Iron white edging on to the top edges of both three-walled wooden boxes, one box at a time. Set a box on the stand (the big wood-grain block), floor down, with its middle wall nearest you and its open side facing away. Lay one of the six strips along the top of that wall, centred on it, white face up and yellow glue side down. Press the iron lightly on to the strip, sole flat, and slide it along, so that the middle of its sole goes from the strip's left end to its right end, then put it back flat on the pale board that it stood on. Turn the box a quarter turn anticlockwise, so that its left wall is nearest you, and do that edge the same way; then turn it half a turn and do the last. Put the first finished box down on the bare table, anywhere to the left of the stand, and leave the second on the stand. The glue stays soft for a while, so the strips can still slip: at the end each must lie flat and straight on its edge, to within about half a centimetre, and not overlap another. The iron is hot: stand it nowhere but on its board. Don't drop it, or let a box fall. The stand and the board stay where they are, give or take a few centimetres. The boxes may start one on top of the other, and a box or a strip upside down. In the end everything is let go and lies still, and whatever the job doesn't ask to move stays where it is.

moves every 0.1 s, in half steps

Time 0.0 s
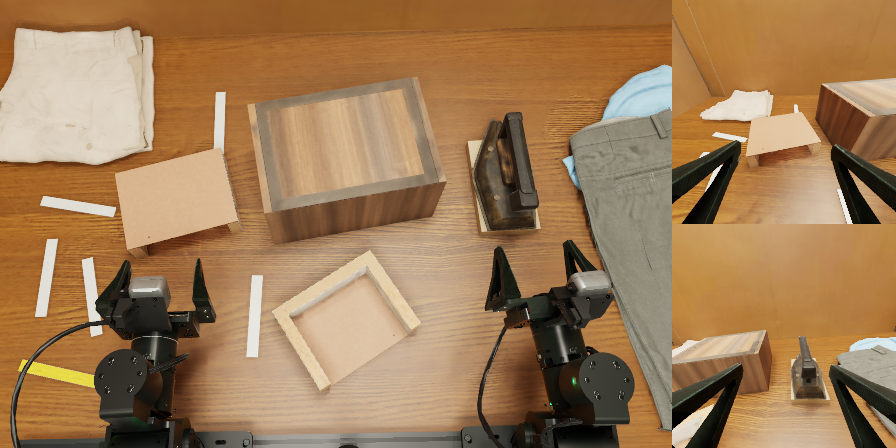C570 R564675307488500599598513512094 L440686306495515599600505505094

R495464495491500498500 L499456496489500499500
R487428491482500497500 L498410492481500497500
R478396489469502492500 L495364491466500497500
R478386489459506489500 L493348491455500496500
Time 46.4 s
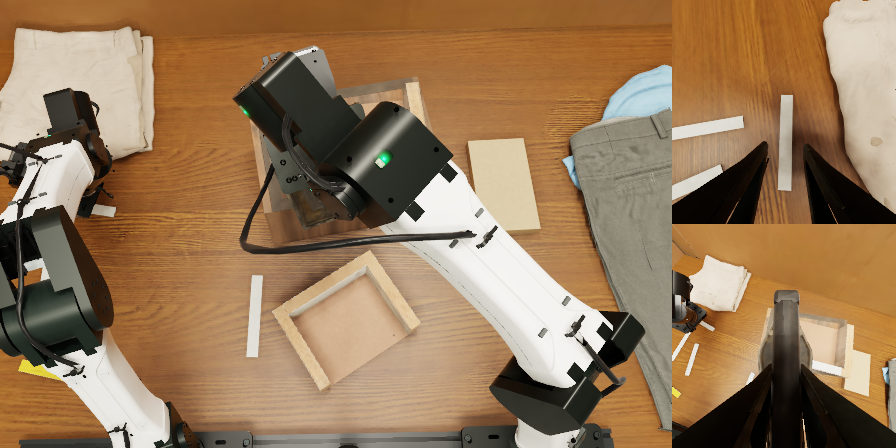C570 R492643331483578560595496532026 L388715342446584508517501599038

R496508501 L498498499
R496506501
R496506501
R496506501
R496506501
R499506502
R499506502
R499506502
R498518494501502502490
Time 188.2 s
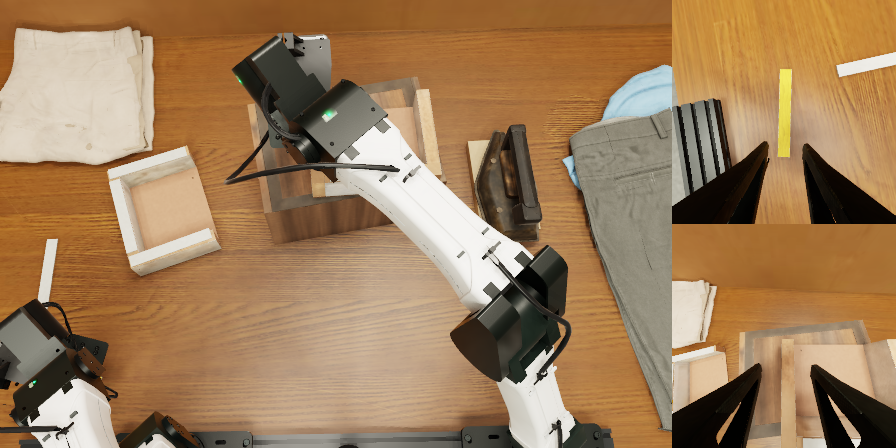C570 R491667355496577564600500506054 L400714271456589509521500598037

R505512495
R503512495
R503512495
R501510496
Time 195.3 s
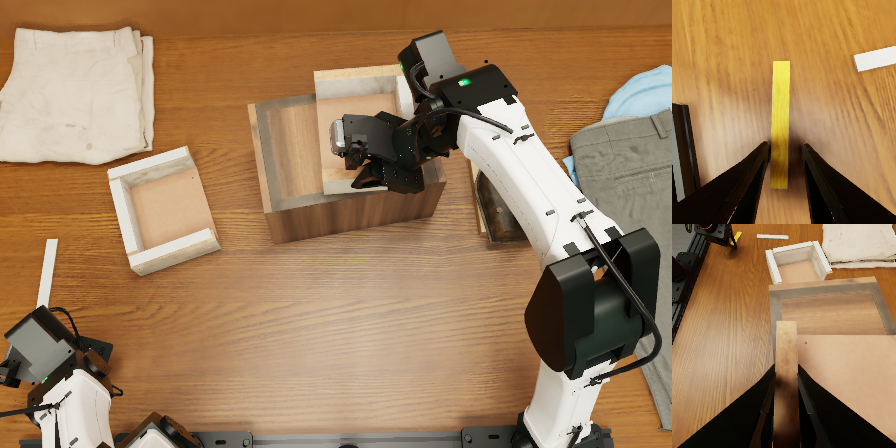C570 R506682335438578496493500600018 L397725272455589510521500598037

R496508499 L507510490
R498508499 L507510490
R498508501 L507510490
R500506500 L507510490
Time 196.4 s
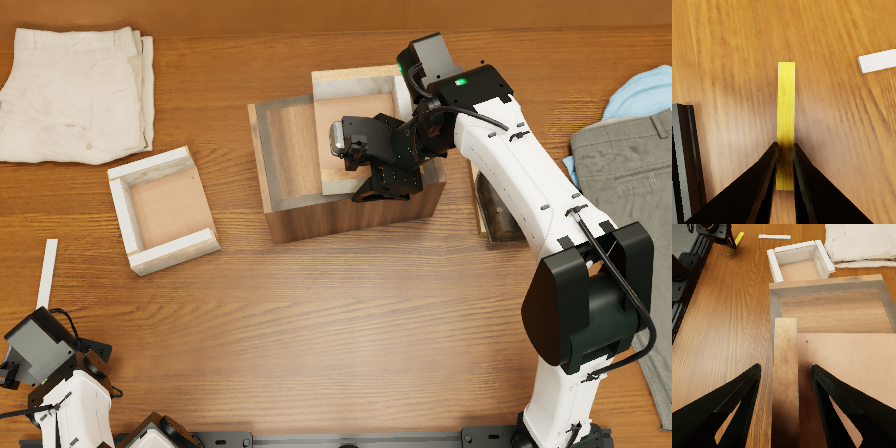C570 R506684335438578494492501600055 L397725271455589509520501598017

R501490498 L511510495498500494494
R500444508509500504500 L510508497498500494494
R500402516514500504500 L510508497499500496494
R518376518517502508500 L510506497499500496504
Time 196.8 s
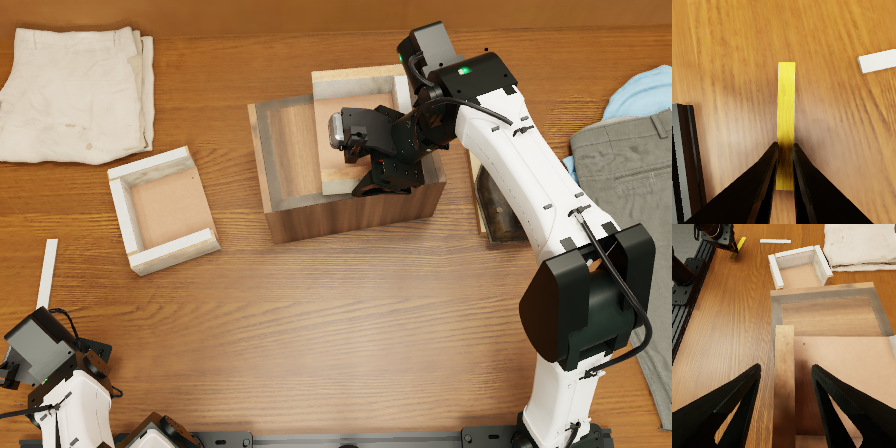C570 R505677335438578494491501600055 L397725271455589509520501598017

R536374511512504507500 L510506497
R538408487493518519500 L498458509506502500500
R524432475478530533500 L486408525512502507500
R511446459464540541500 L511376545526508503500
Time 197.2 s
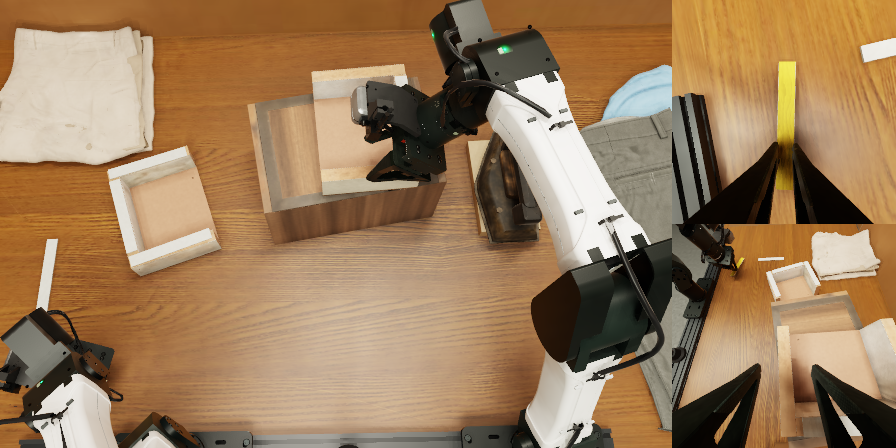C570 R511668335432573495500507600055 L400720270458591508522501598017

R502434454457546547500 L534360561535516498500
R497424453456550552500 L575370566542522486500
R499424451451550553500 L595378573548524478500
R500428448444550553495 L606380574551524473500
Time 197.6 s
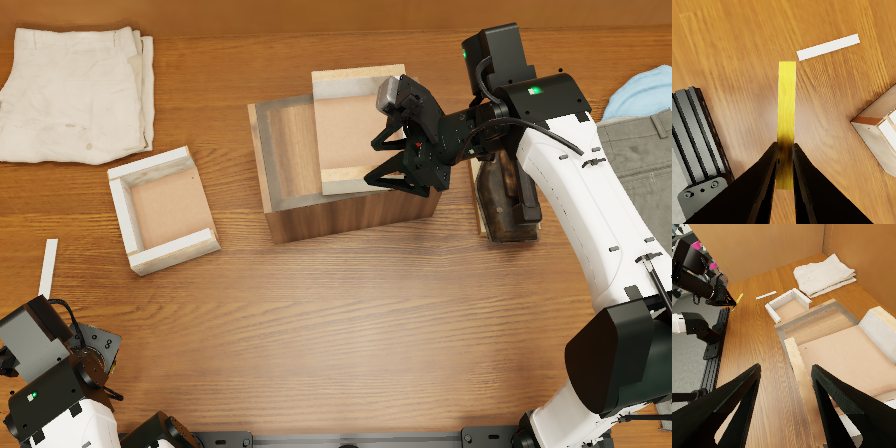C570 R511663332416555504521525595055 L413702277469591527534484593017

R502434448440550554495 L614380572551524467500
R505442445436548553500 L623384567551526461500
R508450440430548555500 L629384561552528456500
R512460440428548554500 L635388553550532450500
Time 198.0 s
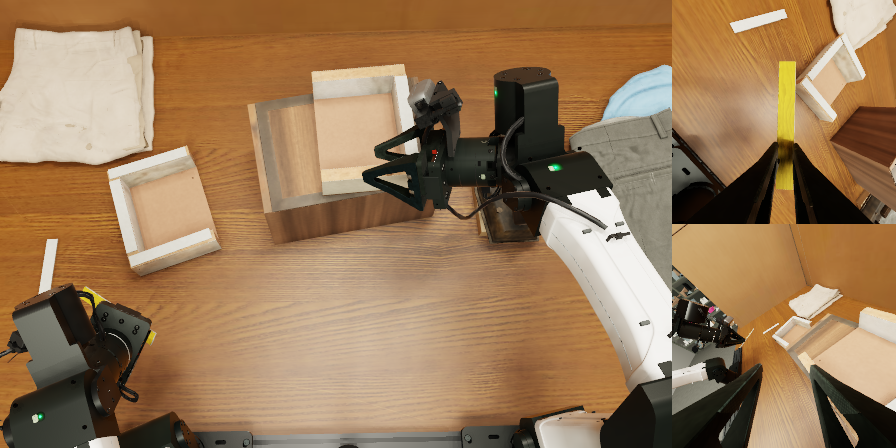C570 R510656327407531519532547582052 L432687286492586551545457578017

R516472439421546553500 L639392544549534445500
R517480443420546554500 L643412535543538440500
R519488449420548554500 L645426528538540437500
R519492457421550553495 L645430521534544436500
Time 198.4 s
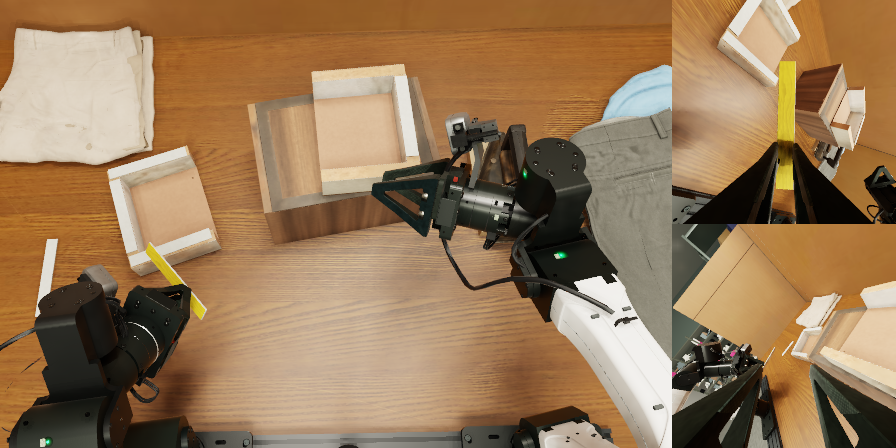C570 R513653319406512533530576558051 L453675293527568568545429553017

R518492462426552554495 L643440514528544438500
R520492469432554554500 L641440512524544439500
R526490476437556555500 L639442513521544440500
R529488484444556553500 L634442512519544441500
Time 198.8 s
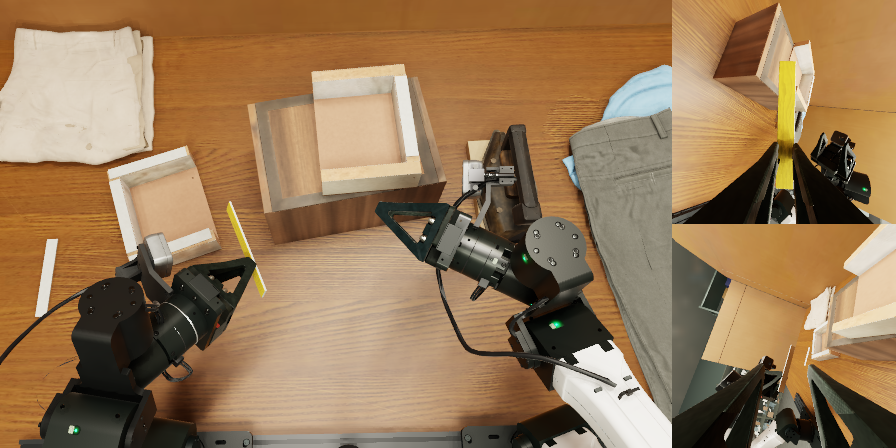C570 R513653311413504550518595524047 L476664299562538569532408522017

R532486487450556551500 L632448511515546444500
R529496500461548538500 L622456505511544449500
R528510511466542528500 L613460503510544454490
R525514516478530517500 L585472499503534466504
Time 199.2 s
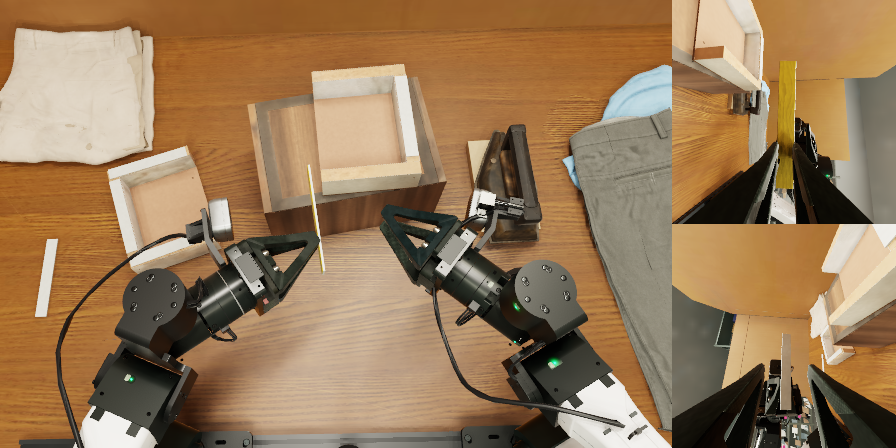C570 R514653309424502564505600502047 L496654304583507555509400499017

R524508510489522511500 L561486495495526476500
R519498503496514507500 L535490490494516487500
R514498498499510504500 L520488488495510491500
R511496495501506504500 L511488489496506495500
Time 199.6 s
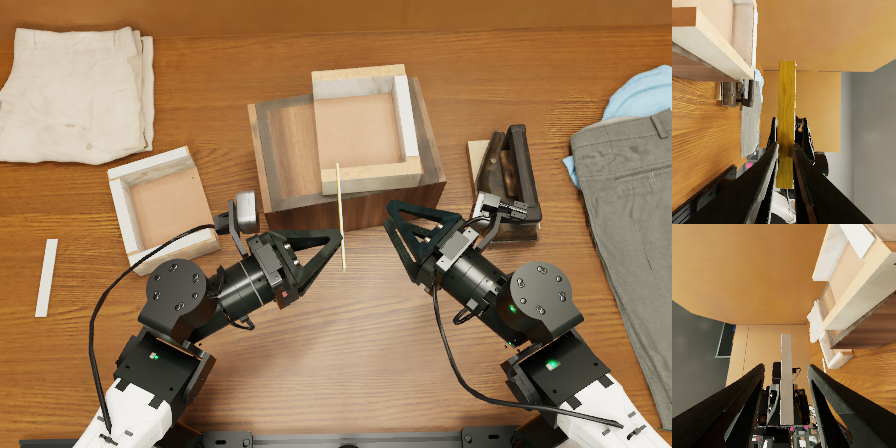C570 R515654311427503569503600498047 L501656304587504550503400502017

R511494495501506504500 L507486490499506496500
R509496495 L508486492501504496500
R505500496 L508484492501504496500
R502502499 L506486492
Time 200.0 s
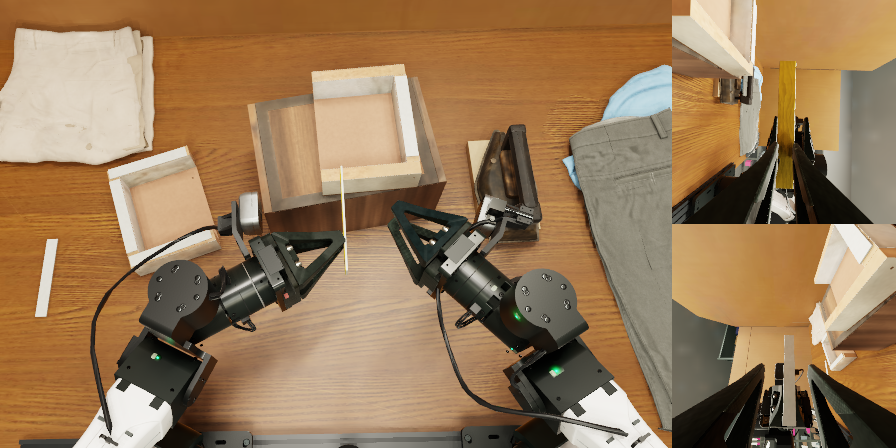C570 R516653310429502570501600499047 L502655303588503548502400503017

L501488498
L501488498
L501488498
L500490500502500499490
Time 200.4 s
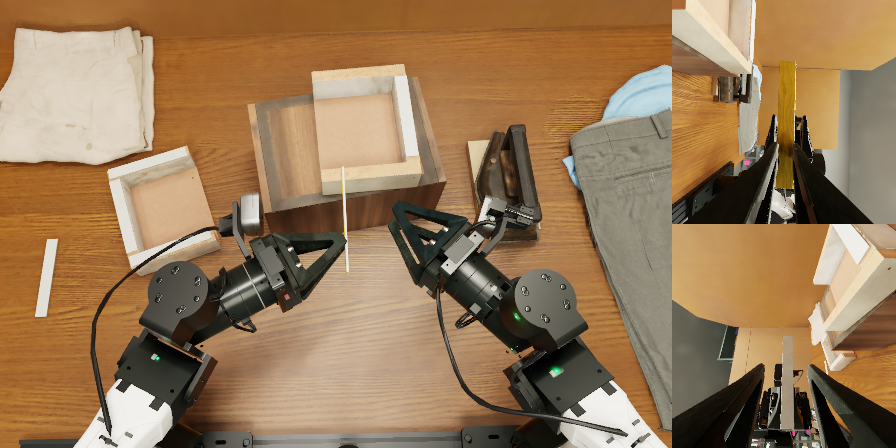C570 R516654310429502571501600498047 L502655303588503548501400503017

L500492500
L501492502502500499504
L501492502
L501492502
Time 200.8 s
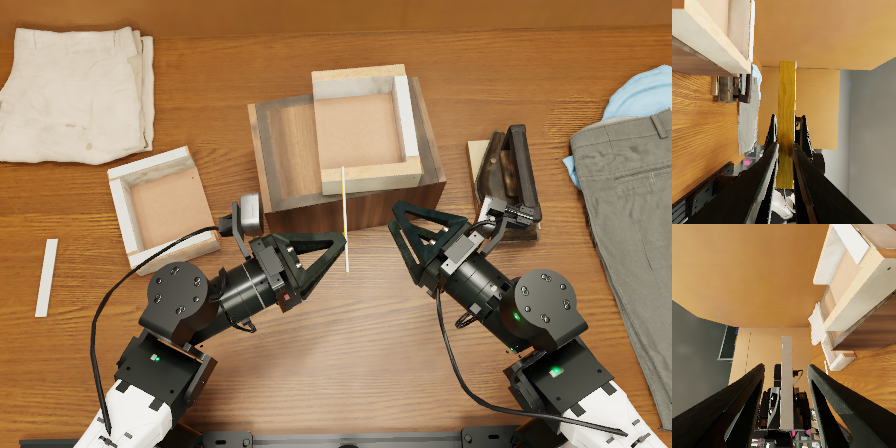C570 R516654310429502571501600498047 L502655303588502548501400503017

L501492502
L501496502
hold
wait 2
R475478499505498503500
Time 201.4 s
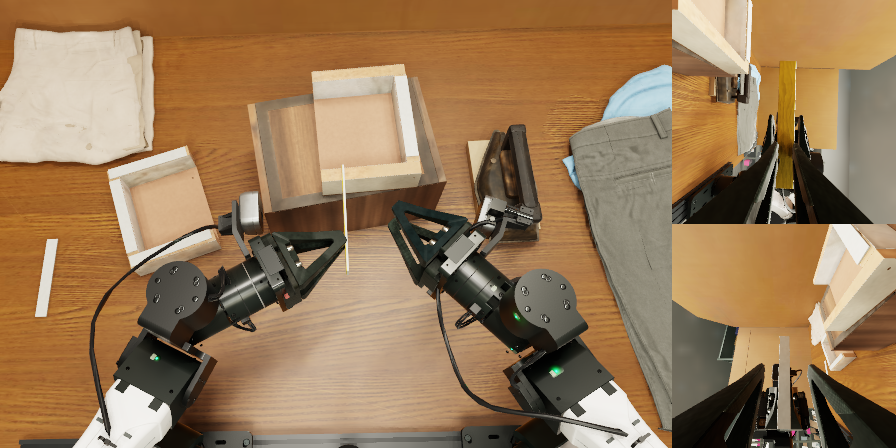C570 R516654310429502570501600498047 L502654303588502548501400502017

R451456497508498506500
R442446500510500507500
R446444507511506509500
R463480508503510503500
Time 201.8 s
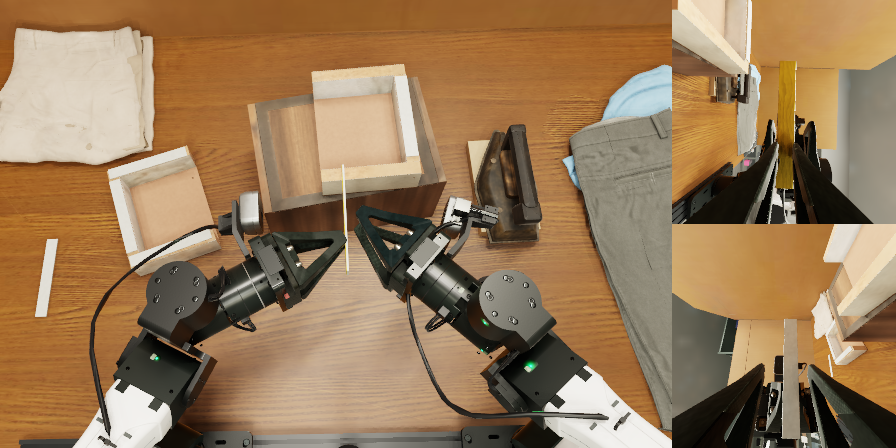C570 R505652308425502567501600499047 L502654303588502548501400502017

R475516507498510499500
R490506509500510500500
R498498509501508502500
R504494507502506501500
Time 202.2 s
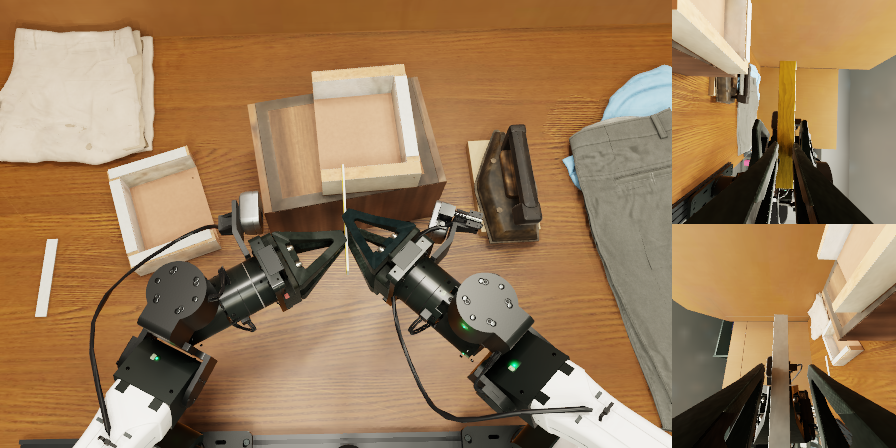C570 R503655308427504569503600498047 L502654303588502548501400502017

R504492505503504503500
R504492505
R501494504
R501498504
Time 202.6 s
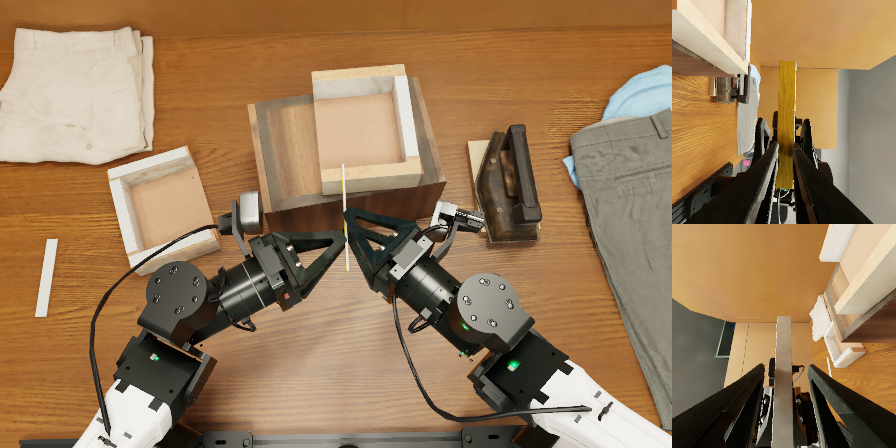C570 R503654309428502569502600499047 L502654303588502548501400502017

hold
hold
hold
hold
hold
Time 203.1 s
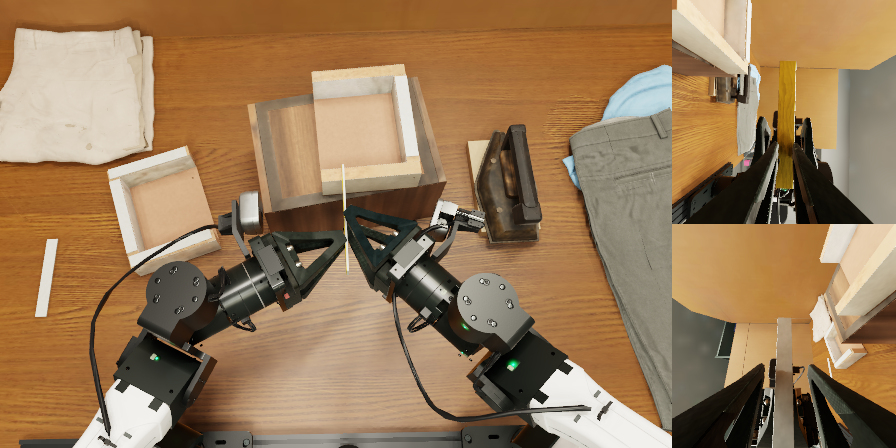C570 R503654309428502570502600499047 L502654303588502548501400502017

R500500500500500500462
R500500500500500500462
R500500500500500500484
R500502500498500499493
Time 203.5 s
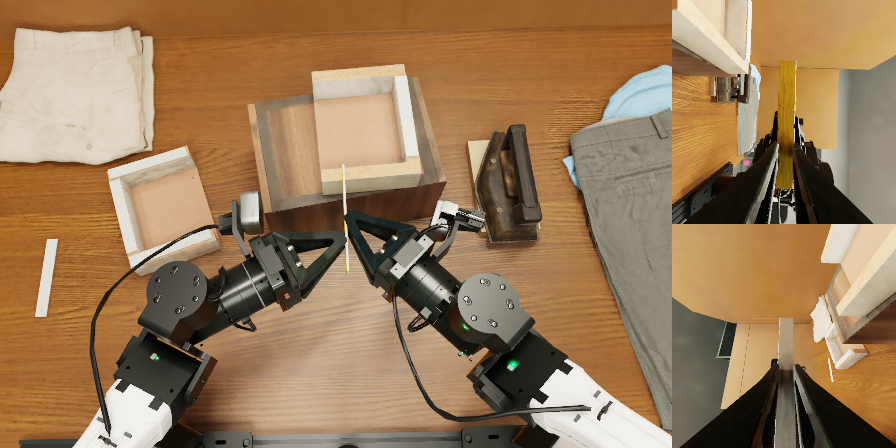C570 R503653309428502570501600499017 L502654303588502548501400502017

R500502500498500499493
R500500500500500500493
hold
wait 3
L500500500500500500521
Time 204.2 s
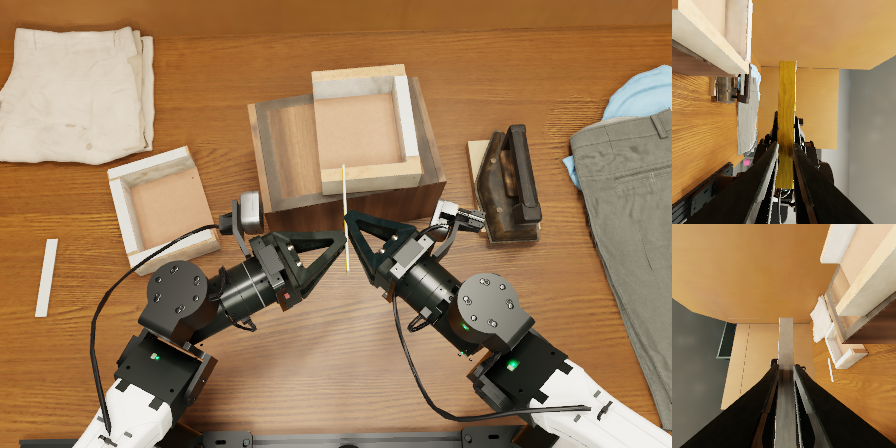C570 R503654309429502570501600499017 L502654303588502548501400502021

L500498500500500500521
L500500500500500500511
hold
R501502504508492492490 L469494494502500499500
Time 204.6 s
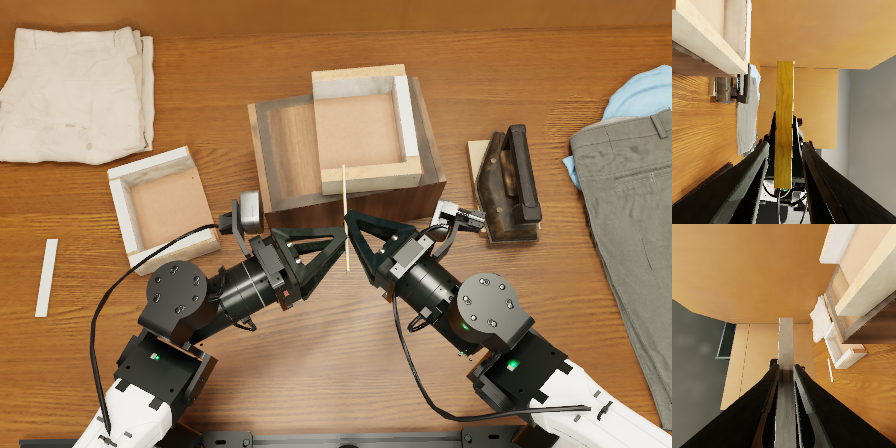C570 R503654309428502570502600499017 L502653303588502548501400502036

R502506508517484485490 L441486490506500498500
R500492515534470474490 L413494487507500504500
R496476516549458468490 L404518485503502510500
R491474513558448461490 L398532493506496527500
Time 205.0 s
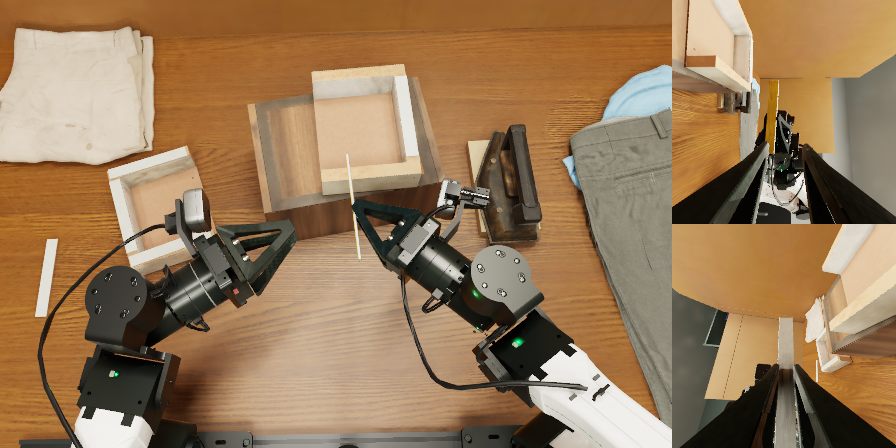C570 R506656315423504563515598511017 L485652304583503555503400500036

R488468508565440459490 L395534496512492542500
R488480501567436456490 L390544506517490553500
R489492497564436455490 L384552516525490559500
R493498496564436453490 L380570523524490564500
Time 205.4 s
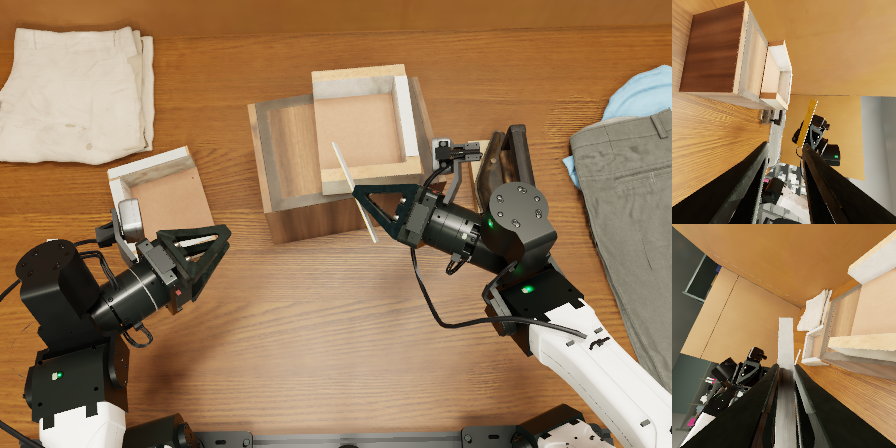C570 R506658319410513542530587538017 L464663307572527564525404512036

R496496499569436456490 L374574525525488568500
R499490504574436459490 L372568524528492571500
R502488508578436461490 L367570523523492575500
R504486513583436464490 L362578518513496577500
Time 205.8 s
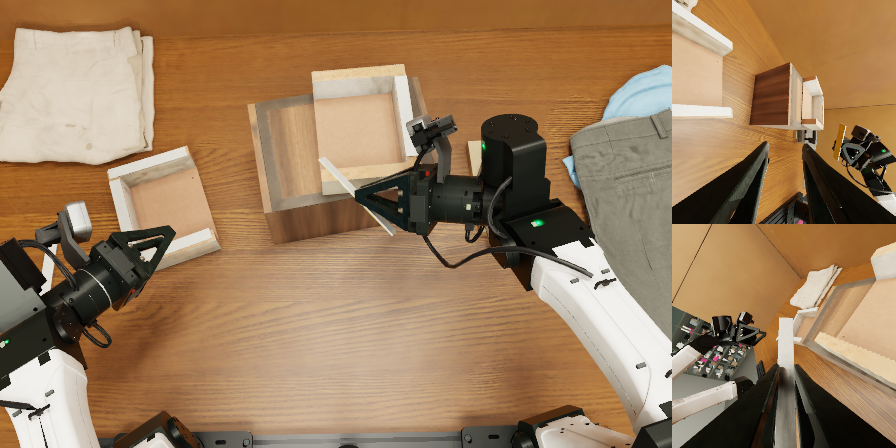C570 R507662321407532517536570561017 L442675312555543572551415511036

R505484519588436467490 L360584512505500577500
R506488527591436468490 L357584509499508579500
R508492535591436470490 L358584505493512579500
R509500541589438471490 L356584499489516578500
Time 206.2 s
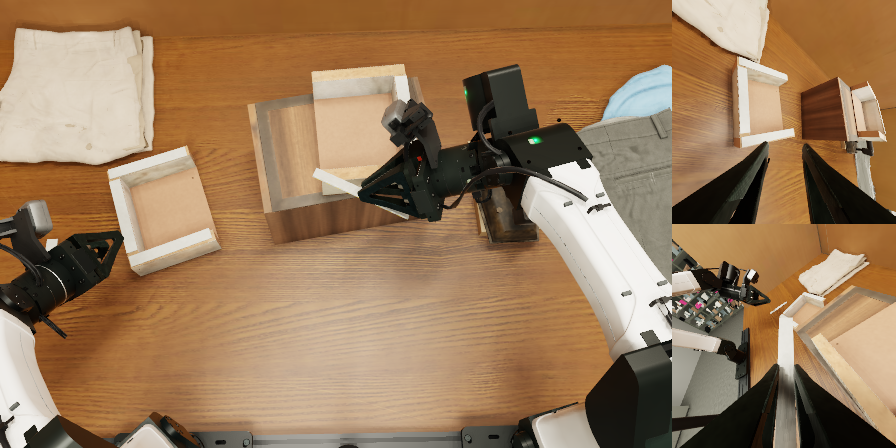C570 R508663322412548498523544587017 L418688315536560571578439512036

R512508544586440467490 L357586494484518577500
R512512542580444467490 L355584495482518578500
R511514540573448465490 L355584493480518576500
R513528523552458471490 L362580491480514570500
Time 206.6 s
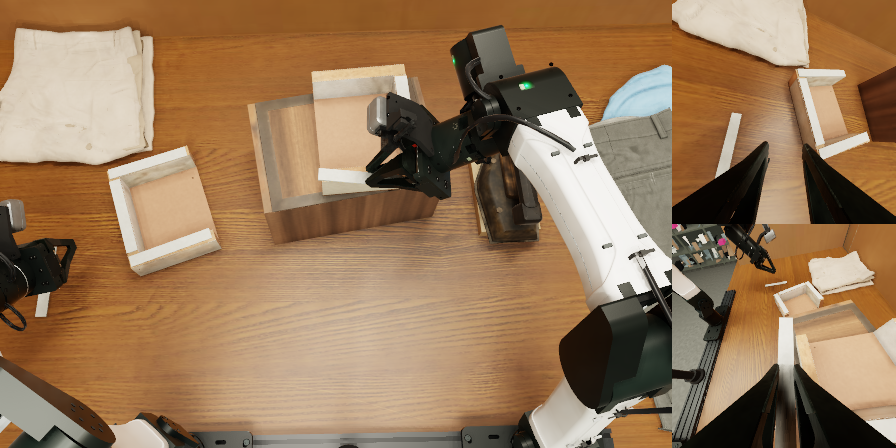C570 R510665328423564495502510599017 L394701316515575565596474508036

R510540507531468477490 L372578488479512564500
R507532502517480485490 L420578475477510544500
R501516504509488493490 L461578463476508525500
R496504501506494498490 L486556466482504511500
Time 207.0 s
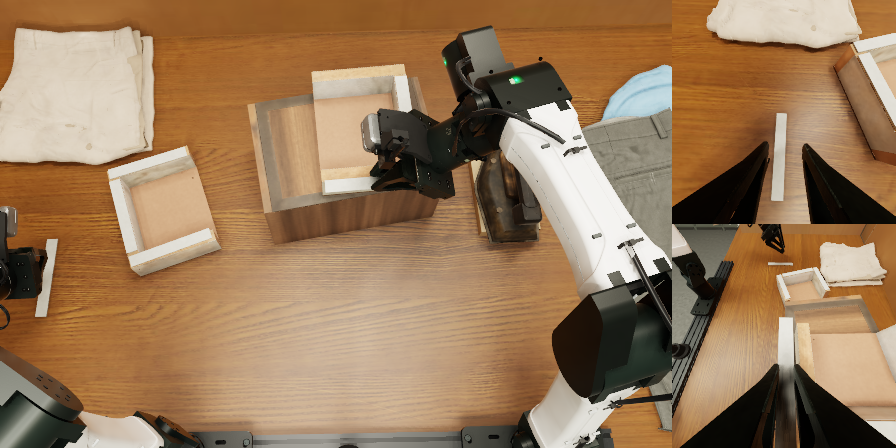C570 R512670328430571494493501600017 L380710316499581559600499504036

R494500502 L502544470486502502500
R494498500 L509534474489500497500
R494498500 L512530478492498494500
R494498500 L513530480492498494500
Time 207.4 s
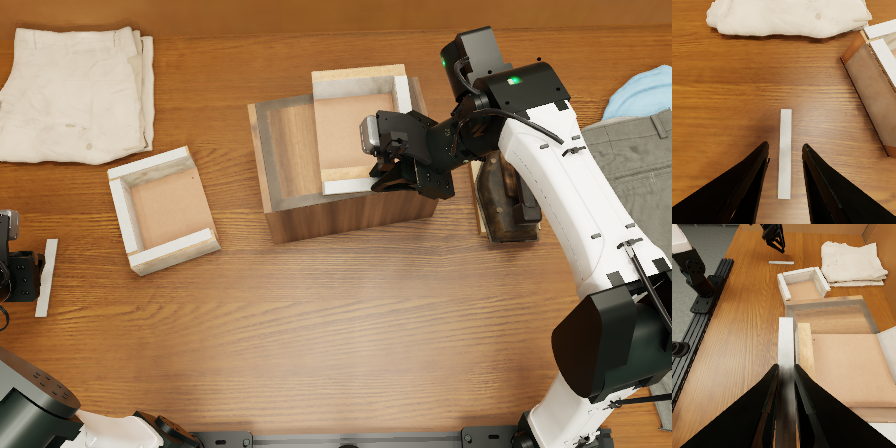C570 R512670328430571494492501600017 L380711314497582557600502503036

R496498501 L515530479493498491500
R496498501 L512524484494498493500
R496496501 L506512490
R498496501 L503506495
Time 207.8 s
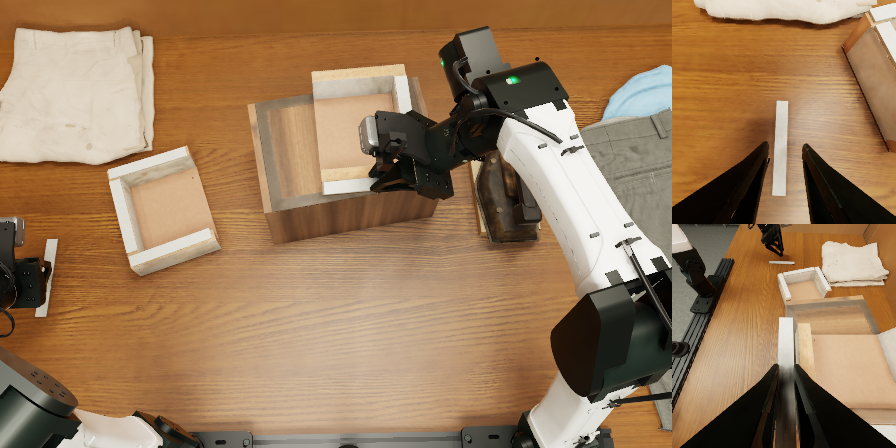C570 R512671328430571494492501600017 L381714313499584555600499503036

R498496501 L503502497
L503502497
hold
hold
